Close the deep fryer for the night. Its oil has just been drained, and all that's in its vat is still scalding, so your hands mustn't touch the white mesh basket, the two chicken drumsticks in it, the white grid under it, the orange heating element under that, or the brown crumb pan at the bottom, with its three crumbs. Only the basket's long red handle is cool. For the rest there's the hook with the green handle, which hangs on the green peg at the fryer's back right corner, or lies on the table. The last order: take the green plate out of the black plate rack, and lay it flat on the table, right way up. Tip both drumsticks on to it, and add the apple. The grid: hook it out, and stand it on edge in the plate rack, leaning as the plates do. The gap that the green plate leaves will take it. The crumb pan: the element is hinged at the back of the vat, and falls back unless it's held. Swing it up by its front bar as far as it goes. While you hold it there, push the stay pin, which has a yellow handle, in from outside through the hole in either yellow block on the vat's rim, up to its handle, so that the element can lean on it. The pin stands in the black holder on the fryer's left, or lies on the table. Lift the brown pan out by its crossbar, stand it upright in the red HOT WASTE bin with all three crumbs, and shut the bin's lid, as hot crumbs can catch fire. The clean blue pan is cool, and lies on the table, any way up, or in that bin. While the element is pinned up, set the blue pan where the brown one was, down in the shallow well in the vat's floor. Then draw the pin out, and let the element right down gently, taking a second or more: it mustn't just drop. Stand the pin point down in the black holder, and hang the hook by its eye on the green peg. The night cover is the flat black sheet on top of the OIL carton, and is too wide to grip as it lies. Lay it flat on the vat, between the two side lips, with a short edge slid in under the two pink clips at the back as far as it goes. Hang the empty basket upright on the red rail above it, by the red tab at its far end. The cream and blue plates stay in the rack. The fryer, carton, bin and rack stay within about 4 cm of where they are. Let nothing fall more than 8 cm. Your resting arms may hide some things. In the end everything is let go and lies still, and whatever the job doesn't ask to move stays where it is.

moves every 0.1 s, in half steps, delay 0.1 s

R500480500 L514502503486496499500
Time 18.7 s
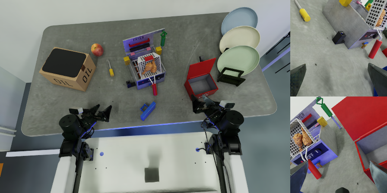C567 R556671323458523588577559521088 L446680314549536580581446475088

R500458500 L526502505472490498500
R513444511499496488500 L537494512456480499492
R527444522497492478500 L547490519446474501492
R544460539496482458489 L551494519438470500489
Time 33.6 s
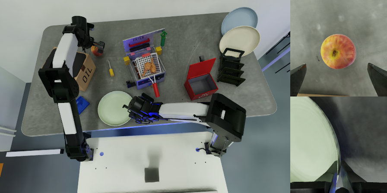C567 R476700306452586517580551467004 L420680403498588547596515476087

R510506507504500496519 L506500506
R510506505504500496519 L506500506
R510508503504500494514 L506498506
R512508501502500494500 L506500506
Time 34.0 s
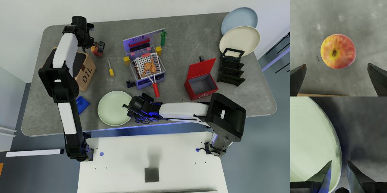C567 R476699306451586517579552467021 L420680403498588547596515476087

R512508503502500494500 L506500506
R512508503502500494500 L506500506
R512508501502500494500 L506500506
R512508501502500494500 L506500506
R512508501502500494500 L506500506
R512508501502500494500 L506498506
R512508501502500494500 L504498504
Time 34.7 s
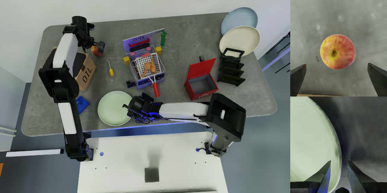C567 R476700306452586517579551467023 L421680403498588547596515476087

R510508501502500494500
R508506502
R504504500
R504502500
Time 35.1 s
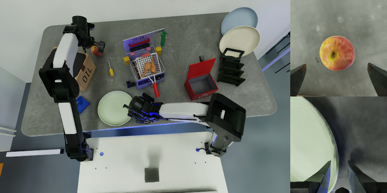C567 R477700307453587518580550467023 L421680403498588547596515476087

R504502500
R504502500
hold
R502502500
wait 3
R506492498
R512480497
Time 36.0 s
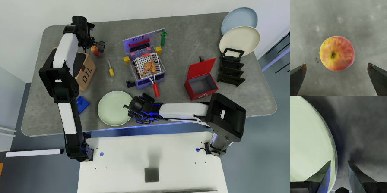C567 R478700306454587518580550467023 L421680403498588547596515476087

R520462493
R525450491
R525434491
R525422491
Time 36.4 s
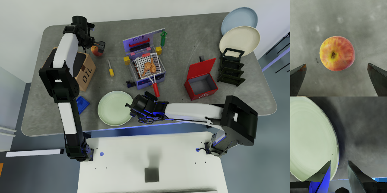C567 R481692305453586518580550468023 L421680403498588547596515476087

R528426498510498495500
R534438504519496491500
R543472522539492482508
R548494537557490477508
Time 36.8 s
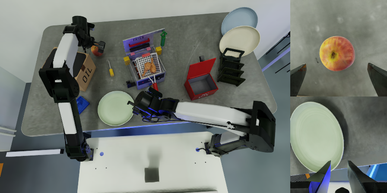C567 R486678305455586526582551474024 L421680403498588547596515476087

R552506543566488474509
R549500547569486476506
R545496549569486476509
R543494549569486476506
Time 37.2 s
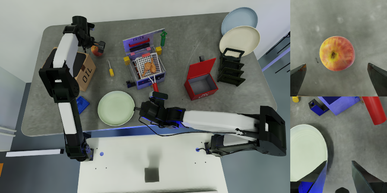C567 R498680313467574559592539504038 L421680403498588547596515476087

R543492549569486478508
R541490546569486480506
R539488546569486480505
R539484546571486480500
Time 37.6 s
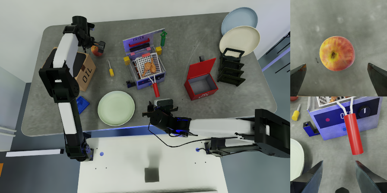C567 R508682321470548582595516525046 L421680403498588547596515476087

R528480538557488485500
R516474527544490493500
R503476514524494499500
R498482506512498503500
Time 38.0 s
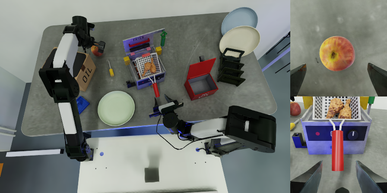C567 R513681326468527591594498533047 L421680403498588547596515476087

R496488502
R498494500
R498496500
R498496500
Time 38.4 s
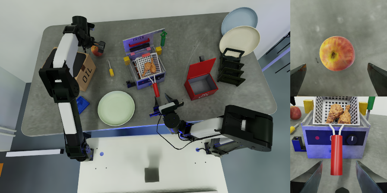C567 R513680327469525592594498533047 L421680403498588547596515476087

R498496500
hold
hold
hold
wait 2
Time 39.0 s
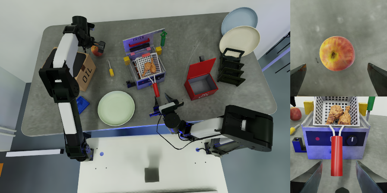C567 R513680327468525592594499533047 L421680403498588547596515476087

hold
hold
R495504512
R491506526500498500500
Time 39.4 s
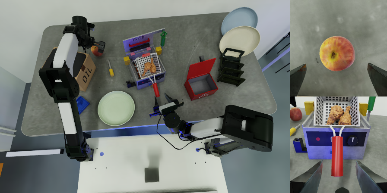C567 R513680327468525592594499533047 L421680403498588547596515476087

R484508539
R479508547500496502500
R479508549
R479510547
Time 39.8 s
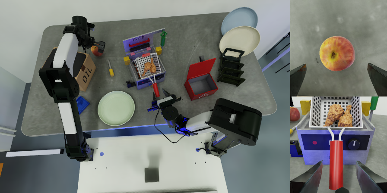C567 R510682336467525591594500534047 L421680403498588547596515476087

R484508535
R489506523
R493502512
R496502504
